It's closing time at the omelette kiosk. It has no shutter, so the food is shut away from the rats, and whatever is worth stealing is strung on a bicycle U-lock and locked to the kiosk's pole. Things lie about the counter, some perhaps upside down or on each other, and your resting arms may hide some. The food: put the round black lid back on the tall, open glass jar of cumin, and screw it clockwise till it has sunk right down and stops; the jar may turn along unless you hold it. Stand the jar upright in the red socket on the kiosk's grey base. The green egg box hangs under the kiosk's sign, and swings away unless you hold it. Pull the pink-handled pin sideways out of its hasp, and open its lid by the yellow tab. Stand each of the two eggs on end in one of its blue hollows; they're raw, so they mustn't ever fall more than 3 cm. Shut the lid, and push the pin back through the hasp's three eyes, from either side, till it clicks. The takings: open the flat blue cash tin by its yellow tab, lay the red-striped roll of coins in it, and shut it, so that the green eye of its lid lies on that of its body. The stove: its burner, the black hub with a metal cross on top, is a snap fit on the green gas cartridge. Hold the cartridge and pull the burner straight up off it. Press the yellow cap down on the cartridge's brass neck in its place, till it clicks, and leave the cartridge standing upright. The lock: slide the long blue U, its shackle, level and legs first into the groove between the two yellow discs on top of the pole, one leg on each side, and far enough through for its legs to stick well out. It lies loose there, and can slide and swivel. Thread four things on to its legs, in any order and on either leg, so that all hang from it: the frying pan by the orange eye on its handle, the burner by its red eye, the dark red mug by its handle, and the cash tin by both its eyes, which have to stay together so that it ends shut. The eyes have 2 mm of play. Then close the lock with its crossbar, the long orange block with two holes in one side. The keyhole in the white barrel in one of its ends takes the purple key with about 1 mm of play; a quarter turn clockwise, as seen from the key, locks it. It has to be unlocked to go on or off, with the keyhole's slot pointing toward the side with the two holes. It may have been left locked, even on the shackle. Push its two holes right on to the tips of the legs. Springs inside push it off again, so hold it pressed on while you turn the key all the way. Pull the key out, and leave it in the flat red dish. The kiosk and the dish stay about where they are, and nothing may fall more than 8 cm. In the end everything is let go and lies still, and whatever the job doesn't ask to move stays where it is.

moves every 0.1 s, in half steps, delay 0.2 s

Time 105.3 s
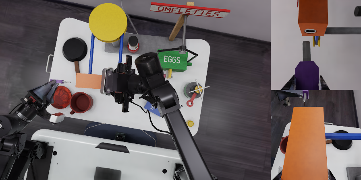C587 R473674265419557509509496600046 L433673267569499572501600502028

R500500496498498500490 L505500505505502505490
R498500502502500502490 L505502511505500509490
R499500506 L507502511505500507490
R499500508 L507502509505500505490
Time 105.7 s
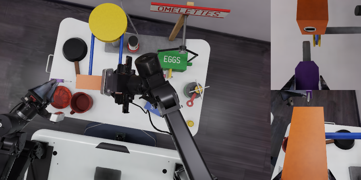C587 R474674264419558508509498600046 L433673268569499572498600503028

R499500508 L509500505
R499500506 L508500503
R499500506 L506500501
R499500506 L504500502
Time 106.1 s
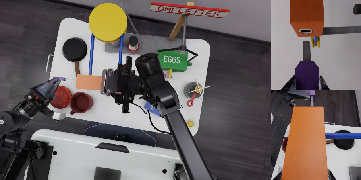C587 R474674264419558508509498600046 L435674269570500572496600504028

R499500506
R499500506
R499500506
R499498506
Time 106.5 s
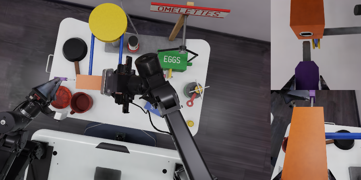C587 R473674264418557508509498600046 L435674269569500572496600504028

R499498506
R499498506
R499500506
R499498506
R501498506
R500500504
R500500504
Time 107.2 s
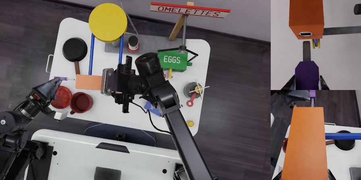C587 R473674264418557508508499600046 L435674269569500572495600505028

R501500506
R500500504
R500500504
R500500504
hold
R502500504
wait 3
L500500496498498500490
L499500494496498500490
L500502496
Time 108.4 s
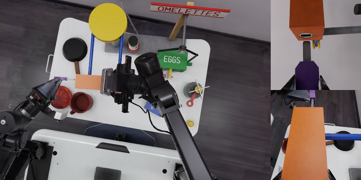C587 R473674264418557508508498600046 L435673269569500572495600505028

L500506498
L500506498
L500506498
L502506500
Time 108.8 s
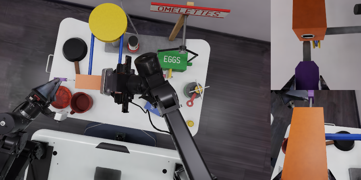C587 R473674264418557508508498600046 L435673268569500573495600504028

L504506500
L508504499
L512502499
L514502500
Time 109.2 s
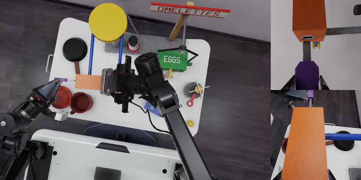C587 R473674264418557508508498600046 L436673268569501573495600504028

L514500500
L512498501
L512498501
L514498500
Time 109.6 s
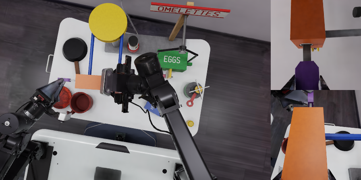C587 R473674264418557508508498600046 L439674268568501573495600503028

L512498501
L508498501
L506498499
L504498500
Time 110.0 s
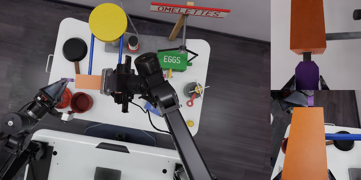C587 R473674264418557508508497600046 L441674268569501573495600503028

hold
hold
hold
L500498500490502499490
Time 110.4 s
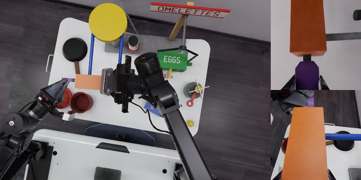C587 R473674264418557508508497600046 L441674268568501573495600503028

L500500500480502500490
L502504498458502501490
L502504498440502503490
L500506496430502502490
R501500494 L501506494426502501490
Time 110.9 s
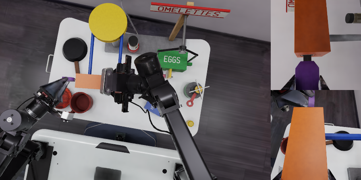C587 R473674265418557509509496600046 L442673269568520570492598480028

R501502494 L501508492424502501490
R499502494 L501506490424502501490
R499502494 L499506490424502501490
R499502494 L501506488426502503490
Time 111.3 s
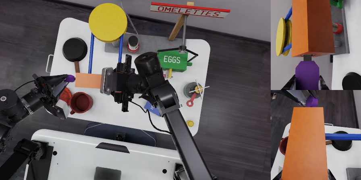C587 R473674265418557509509496600046 L442673269567551553490578438028

R499502494 L501504488426500503490
R499500494 L498504486424500503490
R499500494 L498504486424500501490
R500500496 L498502486424500501490
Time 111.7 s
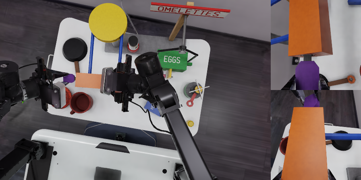C587 R473674265418557509509497600046 L442674269565573523487540409028

L498500486434500502490
L498500486442500501490
L498498486462500500490
L499498488478498499490
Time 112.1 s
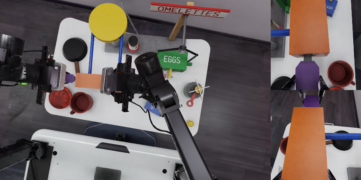C587 R473674265418557509509497600046 L442674269563577491487498401028

L499498490488500499490
L499498492492500499490
L497498492502498498490
L497498492508498497490
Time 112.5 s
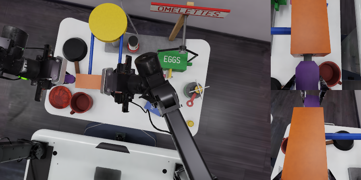C587 R473674265418557508509498600046 L442674268562577484488490401028

L487498495514498496490
L479498496516500496490
L468498498510500499490
L459498497
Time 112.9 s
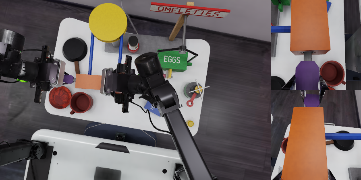C587 R473674265418557508508498600046 L440674268564577492488499401028

L465500496
L479498490
L493498489
L499498488496502496490
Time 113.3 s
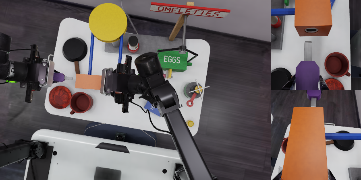C587 R473674265418557508508498600046 L433674270563578495489503401028

L501498490496500496490
L501498490494500497490
L503498490494500497490
L503498488494500497490
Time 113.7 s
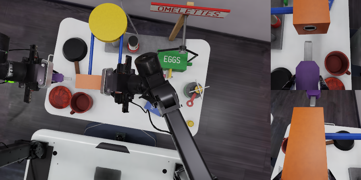C587 R473674265418557508508498600046 L433674269563578495488503401028

L503498492
L503498494
L502498496
L502498498
